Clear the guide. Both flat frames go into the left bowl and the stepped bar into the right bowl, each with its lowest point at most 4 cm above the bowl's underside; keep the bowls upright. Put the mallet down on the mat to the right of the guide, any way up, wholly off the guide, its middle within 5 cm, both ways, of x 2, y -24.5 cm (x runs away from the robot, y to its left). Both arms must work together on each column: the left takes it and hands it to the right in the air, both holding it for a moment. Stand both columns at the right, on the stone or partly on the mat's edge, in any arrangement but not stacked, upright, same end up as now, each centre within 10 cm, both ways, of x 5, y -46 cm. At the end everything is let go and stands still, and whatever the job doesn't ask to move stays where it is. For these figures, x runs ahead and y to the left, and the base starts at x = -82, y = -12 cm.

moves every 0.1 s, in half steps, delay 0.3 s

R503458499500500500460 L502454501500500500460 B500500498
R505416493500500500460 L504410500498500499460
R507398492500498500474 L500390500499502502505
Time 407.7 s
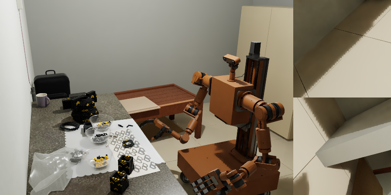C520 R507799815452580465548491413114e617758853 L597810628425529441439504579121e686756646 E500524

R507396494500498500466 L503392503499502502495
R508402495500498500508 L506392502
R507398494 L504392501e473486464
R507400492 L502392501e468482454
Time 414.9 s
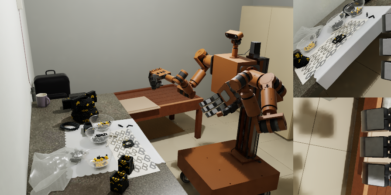C520 R515684812499600493466493406041e592696808 L600661631425530442440503580077e658667595 E500524

L477484573529500496500e498502506
L477482581534498493500e498504506
L475478585538496490500e497506508
L475474587541496487500e495504507
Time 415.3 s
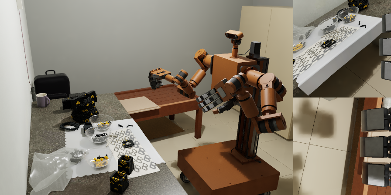C520 R515685812499600493466493406041e592696808 L596659645426543449439489579077e658668596 E500524

L472470588542494485500e497504508
L470470587543492482500e497506509
L469468584546490481500e497506509
L467468577545488476500e499506508
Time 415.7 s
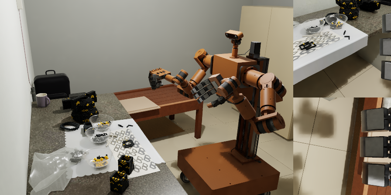C520 R515685812499600493466493406041e592696808 L591655661431560460436474572077e658670598 E500524

L463470572544486474500e497504508
L457472565544486474500e497504508
L455478558543484471500e499506508
L452486550540482468500e497504508
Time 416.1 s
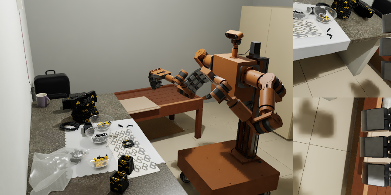C520 R515685812499600493466493406041e592696808 L583648679447582480424464554077e657671600 E500524

L448492543538480467500e498504506
L447500534536480466500e500504506
L445508527533478468500e498502506
L445518522530478466500e499502504
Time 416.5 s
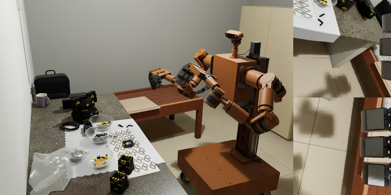C520 R515685812499600493466493406041e592696808 L573645690469595501410470532077e657672601 E500524

L447526517525480467500e498500506
L452530510522480470500e499500504
L457534507519480473500e501502503
L462536505516480474500e501502503
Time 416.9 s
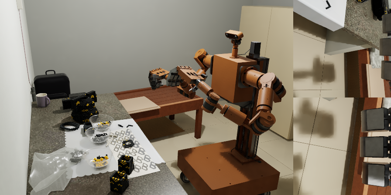C520 R515685812499600493466493406041e592696808 L562649695491598520402488513077e657673602 E500524

L467536503515484478500e499500502
L471532498511486483500e499500502
L479526499508488484500e499500502
L485520499504492489500e499500502
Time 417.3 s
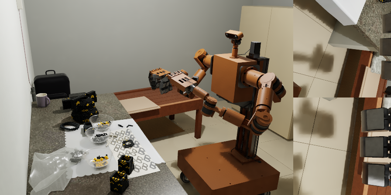C520 R515685812499600493466493406041e592696808 L554655696504595530400504500077e656673603 E500524

L492512499502496494500e500498500
L496504500e500498500
hold
hold
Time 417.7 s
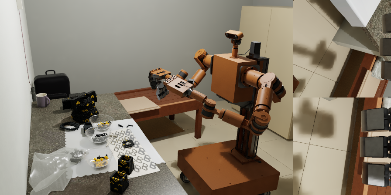C520 R515685812499600493466493406041e592696808 L550660696511593536401514493077e656673603 E500524

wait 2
B504503501
B508506501
B511509501
B514511501
B515512502
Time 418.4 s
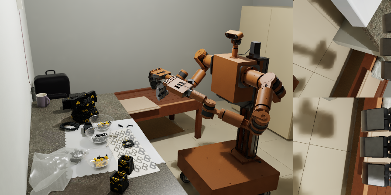C520 R515685811499600493466493406041e591696808 L550660696511593536401515493077e656673602 E500524

B516513502
B516513502
B516513502
B516513502
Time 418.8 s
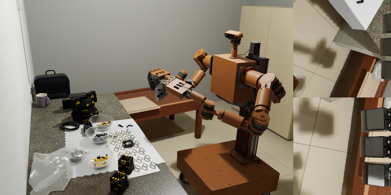C520 R513685808499600493466493406041e589696804 L548660692511593536401515493077e654673599 E500524

B516513502
B516513502
B516513502
B516512502
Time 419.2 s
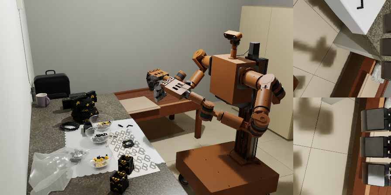C520 R510685803499600493467493406041e586696800 L546660687511593536401515493077e652673595 E500524

B516512502
B516512502
B516513502
B516513502
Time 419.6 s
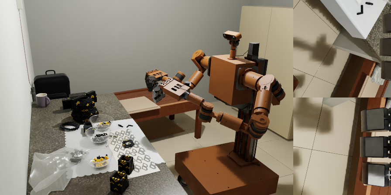C520 R507685798499600493467493406041e584696795 L543660683511593536401515492077e650673591 E500524

B516513502
B516513501
B516513502
B516513502
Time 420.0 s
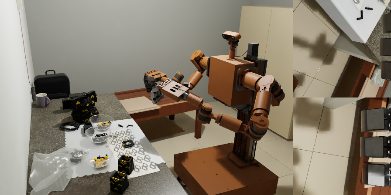C520 R505685794500600493467493406041e581696792 L541660679511593536401515492077e648673587 E500524

B517513502
B517513502
B517512502
B516512502
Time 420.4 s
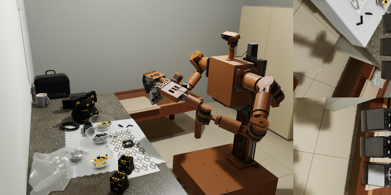C520 R502685789500600493467493406041e579696787 L539660673511593536401515492077e646673582 E500524

B516512502
B516513501
B516513501
B516513502
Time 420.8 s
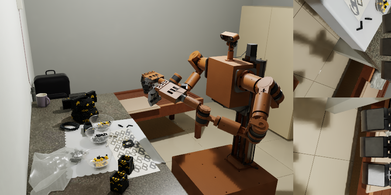C520 R500685785500600493468493406041e576696783 L536660669511593536401515492077e644673578 E500524

B516513502
B516513502
B516513502
B516513502
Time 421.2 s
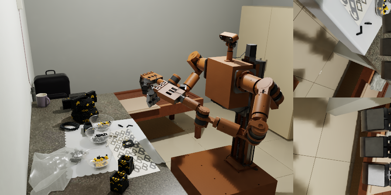C520 R497685780500600493468493406041e573696778 L534660664511593536401515491077e642673574 E500524

B516513502
B516512502
B516512502
B516512502
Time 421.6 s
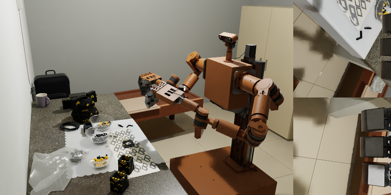C520 R494685776500600493468493405041e571696774 L532660660511593536402515491077e640673570 E500524

B516513502
B516513502
B516513502
B516513502
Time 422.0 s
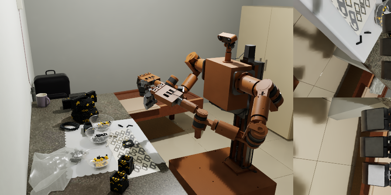C520 R492685771500600493468493405041e568696769 L530660656511593536402515491077e638673566 E500524

B516513502
B516513501
B516513501
B516512502
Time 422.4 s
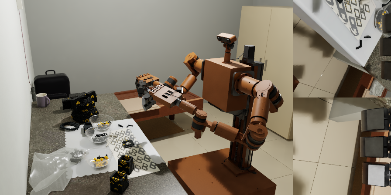C520 R489685766500600493469493405041e566696764 L527660651510593536402515490077e636673561 E500524

B516512502
B516512502
B516513502
B516513502
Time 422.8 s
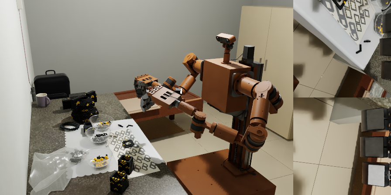C520 R486685761500600493469493405041e563696760 L525660646510593536402515490077e634673557 E500524

B516513502
B516513502
B516513502
B516513502
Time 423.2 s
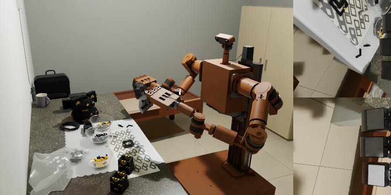C520 R484685757500600493469493405041e561696756 L523660642510593537402515490077e632673553 E500524

B516513502
B516512502
B516512502
B516512502
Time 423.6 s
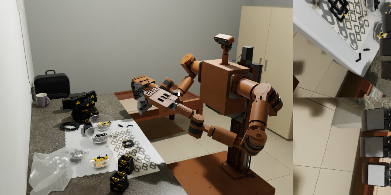C520 R481685752500600493469493405041e558696751 L521660637510593537402515490077e630673548 E500524

B516513502
B516513502
B517513501
B517513501
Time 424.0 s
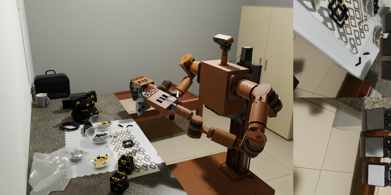C520 R479685747500600493470493405041e555696747 L518660632510593537402515489077e628673544 E500524

B517513502
B516513502
B516513502
B516512502
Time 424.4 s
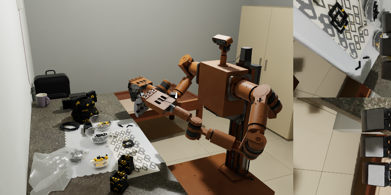C520 R477685743500600493470493405041e553696743 L516660628510593537402515489077e626673540 E500524

B516512502
B516512502
B516513502
B516513502
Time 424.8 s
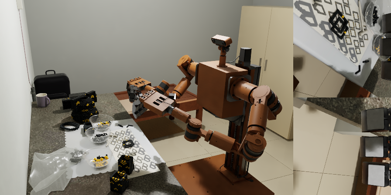C520 R474685738500600493470493405041e551696738 L514660624510593537402515489077e624673536 E500524

B516513502
B516513502
B516513502
B516513502
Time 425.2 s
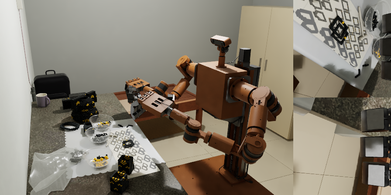C520 R472685733500600493471493405041e548696734 L512660619510593537402515488077e622673532 E500524

B516512502
B516512502
B516512501
B516513501
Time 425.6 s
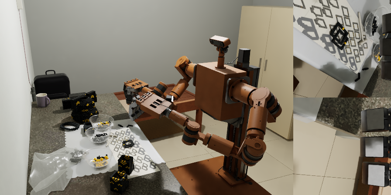C520 R469685729500600493471493405041e546696729 L510660614510593537402515488077e620673527 E500524

B516513502
B516513502
B516513502
B516513502
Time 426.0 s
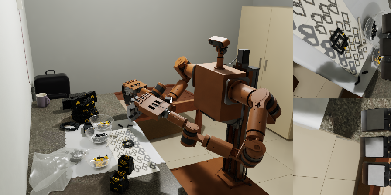C520 R467685724500600493471493405041e543696725 L508660610509593537402515488077e618673523 E500524

B516513502
B516512502
B516512502
B516512502
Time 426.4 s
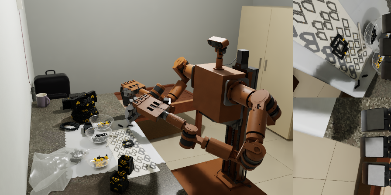C520 R464685719500600493471493404041e541696719 L505660605509593537402515488077e616673518 E500524

B516513502
B516513502
B516513502
B516513502
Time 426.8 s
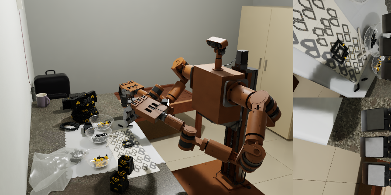C520 R462685714500600493472493404041e538696715 L503660600509593537402515487077e615673514 E500524

B516513502
B517513502
B517512502
B517512502
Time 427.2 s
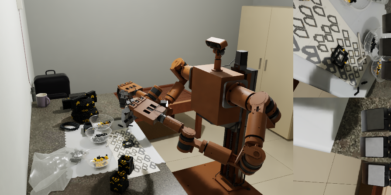C520 R460685710500600493472493404041e536696711 L502660596509593537402515487077e613673510 E500524

B516512502
B516513501
B516513501
B516513502
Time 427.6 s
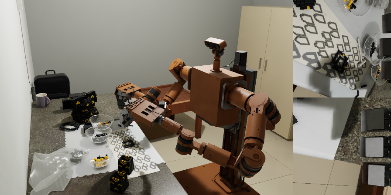C520 R457685704500600493472493404041e533696706 L499660591509593537402515487077e611673505 E500524

B516513502
B516513502
B516513502
B516512502
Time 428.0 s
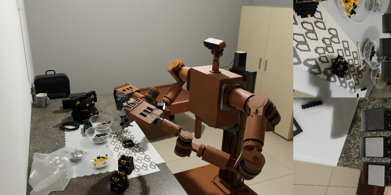C520 R454685700500600493472493404041e531696701 L497660586509593537402515487077e609673501 E500524

B516512502
B516512502
B516513502
B512510501
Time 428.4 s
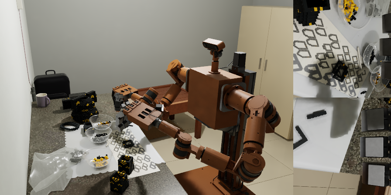C520 R452685695500600493473493404041e529696697 L495660582509593537402515486077e607673496 E500524

B509507501
B505504501
hold
hold
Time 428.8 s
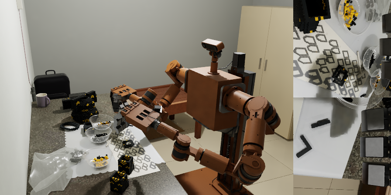C520 R450685691500600493473493404041e527696693 L493660578509593537402515486077e606673493 E500524

hold
E457592
E457592
E482551
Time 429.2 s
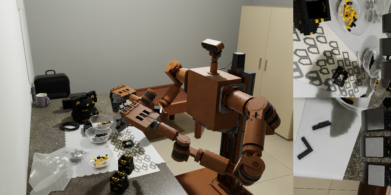C520 R450685690500600493473493404041e526696692 L493660577509593537402515486077e606673492 E499527

E499511
hold
hold
R500516500e505504505
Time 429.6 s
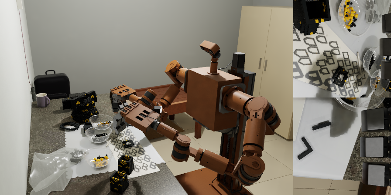C520 R450685690500600493473493404041e527696693 L493660577509593537402515486077e606673492 E491543

R502560501504504499500e515514515
R509608507507508498500e527524522
R518632516509512496500e532528528
R524622524509512498500e530524525
R519580520508508500500e522518519
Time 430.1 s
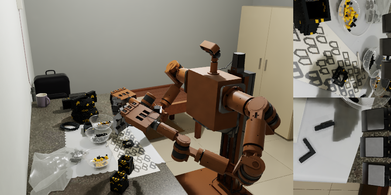C520 R450693690499600494471494404041e528698694 L493660577509593537402515486077e606673492 E491543

R509532511e510508509
R503506503
hold
hold
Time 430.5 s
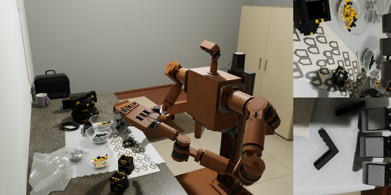C520 R454713693500600500465500406041e533702698 L493660577509593537402515486077e606673492 E491543

hold
R502500501
R504502499
R504502499
R504502499e487500511
R504500499e482500513
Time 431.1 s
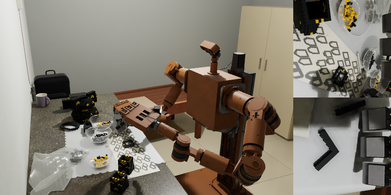C520 R454713694499600500465499406041e533702699 L493660577509593537402515486077e606673492 E491543

R500500500
hold
R501498498
R502496499
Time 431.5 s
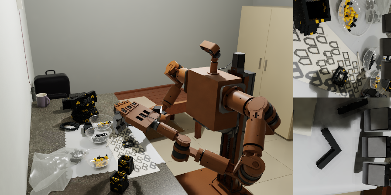C520 R454714693499600500465500406041e532702700 L493660577509593537402515486077e606673492 E491543

R502496501
R500500500
R500502500
R500502500
hold
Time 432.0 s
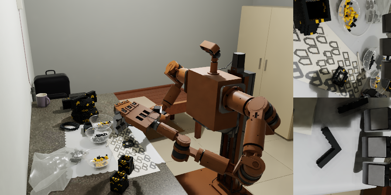C520 R455714693500600500465500406041e531702700 L493660577509593537402515486077e606673492 E491543

hold
R500498500
R500496500
hold
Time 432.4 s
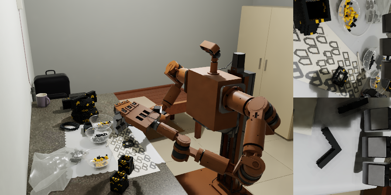C520 R454714693499600500465500406041e531702700 L493660577509593537402515486077e606673492 E491543

R502500501
R502502501
R500504500
R502504501498500499493
R502504501496500499493e486500513
R502504501490500499495e482502518
R500504500485500502493
R501506498482500503500
